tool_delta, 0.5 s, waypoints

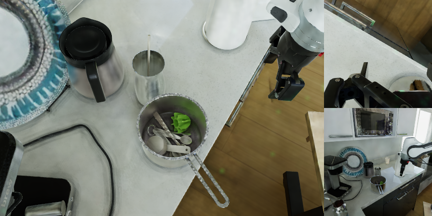R 244 562 354, -9 100 4, -4 4 -100, 86. Camera 745, 0 89 45, 100 0 0

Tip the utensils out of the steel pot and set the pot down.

R466559534443471545500
